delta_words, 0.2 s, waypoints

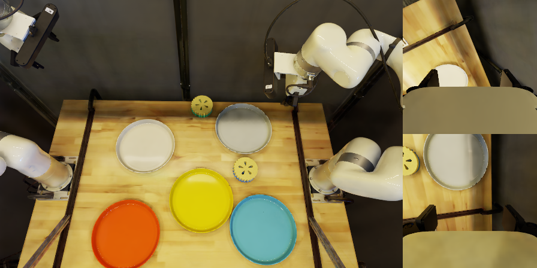R 290 724 503, -2 98 19, 9 -18 98, 89. L -465 630 570, 14 96 23, 39 -26 88, 89. Camera 1057, 1 90 43, 100 -1 0

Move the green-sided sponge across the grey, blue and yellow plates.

R left 8 down 3 away 2 ccw 1
